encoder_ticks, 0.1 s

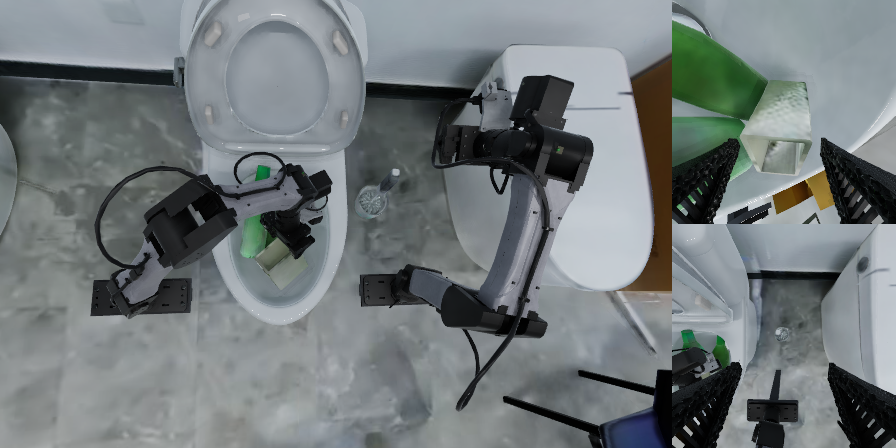R joints -12 78 98 -85 -5 -12, 273 -350 699, 43 0 -90, 1 -100 0, 94. L joints -59 128 86 -62 23 -6, 122 -19 385, -46 1 -89, -68 -64 35, 87. Camera 2 3 1309, 18 -16 -97, -3 -99 16
1908,2933,3165,1078,1988,1915,94,1378,3509,3026,1339,2308,1975,87

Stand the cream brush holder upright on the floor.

1908,2933,3165,1078,1988,1915,94,1363,3533,2987,1406,2327,1959,87
